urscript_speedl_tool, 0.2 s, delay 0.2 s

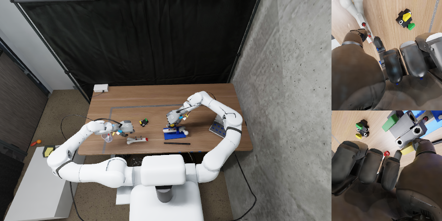R 38 1207 648, -5 97 25, 99 1 13, 27, tips -62 -145 232, -59 -182 233, -30 -144 134, -9 -147 131, 10 -154 123. L -299 1227 578, -17 96 20, 80 2 60, 16, tips -58 155 221, -57 179 223, -30 153 127, -9 155 123, 10 161 115. Camera 1392, -1 84 54, 100 1 0

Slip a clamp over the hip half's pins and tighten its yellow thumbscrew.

speedl(in_tool([-0.006, 0.002, 0.029, 0.00, 0.00, 0.00]), a=5) # right
rq_move(255) # right
set_thumb([0.000, 0.000, 0.000]) # right
set_index([0.000, 0.000, 0.000]) # right
set_middle([0.000, 0.000, 0.000]) # right
set_ring([0.000, 0.000, 0.000]) # right
set_little([0.000, 0.000, 0.000]) # right
speedl(in_tool([0.000, 0.000, 0.000, 0.00, 0.00, 0.00]), a=5) # left
rq_move(207) # left
set_thumb([0.000, 0.000, 0.000]) # left
set_index([0.000, 0.000, 0.000]) # left
set_middle([0.000, 0.000, 0.000]) # left
set_ring([0.000, 0.000, 0.000]) # left
set_little([0.000, 0.000, 0.000]) # left
